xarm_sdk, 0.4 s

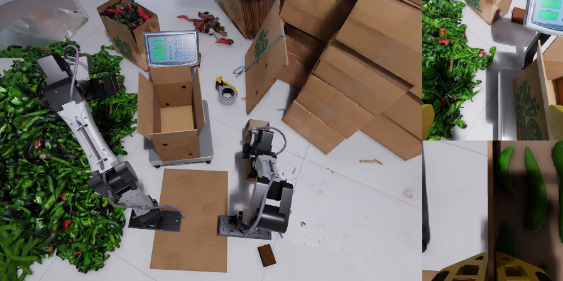R 331 -190 149, 54 14 -83, 3 -99 -15, 3. L 366 374 471, 74 5 -68, 20 -97 15, 94. Camera -116 -36 1073, 46 2 -89, 8 -100 2
right.set_servo_cartesian([330.6, -190.3, 148.9, -169.8, -32.9, -3.9])
right.set_gripper_position(27)
left.set_servo_cartesian([366.2, 374.2, 470.7, 167.8, -46.2, 20.3])
left.set_gripper_position(850)

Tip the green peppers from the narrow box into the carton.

right.set_servo_cartesian([336.9, -169.7, 186.3, -164.0, -32.1, -7.4])
right.set_gripper_position(1)
left.set_servo_cartesian([366.2, 374.2, 470.7, 167.8, -46.2, 20.4])
